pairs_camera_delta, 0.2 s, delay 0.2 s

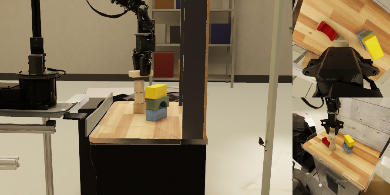R -12 -72 1031, 1 98 20, 45 18 -87, 29. Camera 242, 0 -98 -19

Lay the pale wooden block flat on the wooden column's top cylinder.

position x=-5 y=+12 z=-3 rotation rx=-0.6 ry=+0.6 rz=+1.1 grip=-29
